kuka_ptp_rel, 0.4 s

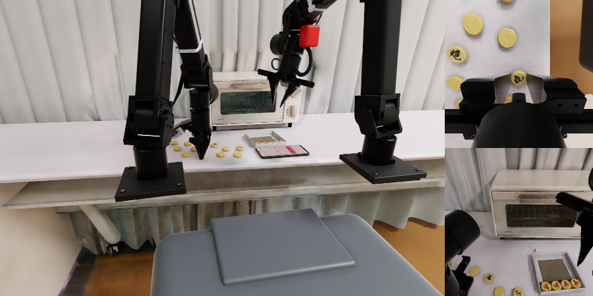R joints 15 99 73 -64 -17 46, 279 -110 161, -11 27 -96, 52 84 18, 22. L joints -27 111 50 -28 -2 -104, 258 127 12, -2 0 -100, -99 16 2, 25. Camera -470 174 352, 91 -14 -40, -15 -99 0

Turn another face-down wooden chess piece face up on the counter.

R: GRIP(23.0)
L: PTP_REL {A1 -0.04, A2 0.19, A3 -0.06, A4 0.58, A5 -0.20, A6 -0.05}
L: GRIP(20.7)
